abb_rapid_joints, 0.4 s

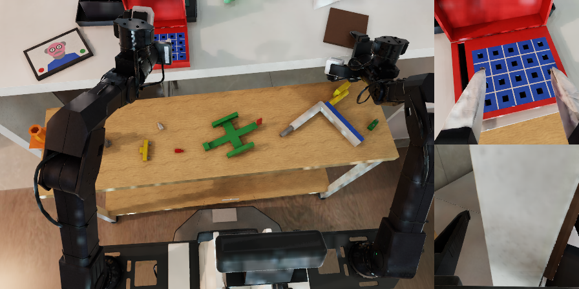R joints -7 139 -77 -33 9 -95, 588 -382 -31, 89 4 -46, 46 3 89, 101. L joints -17 129 -90 -7 6 -5, 554 178 91, 88 -14 -46, -16 -99 -1, 60. Camera 6 55 705, 38 -3 -93, -6 -100 0
T_ROB_R: MoveAbsJ [-7.1,139.4,-76.6,-32.5,8.8,-95.1], vmax, fine, tool0;
T_ROB_R: g_MoveTo 101.0;
T_ROB_L: MoveAbsJ [-16.5,129.1,-90.3,-6.9,6.5,-5.0], vmax, fine, tool0;
T_ROB_L: g_MoveTo 59.5;

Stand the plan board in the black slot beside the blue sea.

T_ROB_R: MoveAbsJ [-7.0,140.9,-76.1,-34.3,9.1,-95.0], vmax, fine, tool0;
T_ROB_L: g_MoveTo 59.7;
